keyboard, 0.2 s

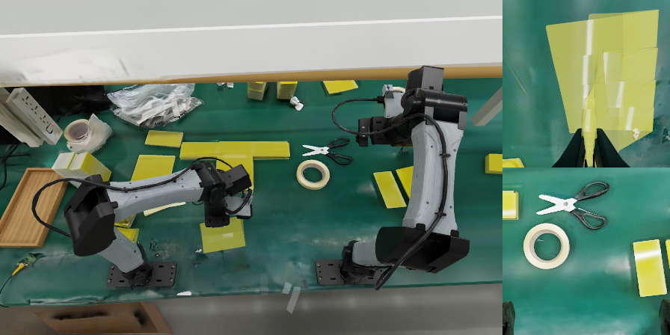R 320 581 447, -3 89 45, 100 3 0, 98. L -110 798 311, -1 100 1, 10 1 -100, 8. Camera 894, -1 85 53, 100 2 0

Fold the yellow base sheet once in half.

L> f6 w4 x8
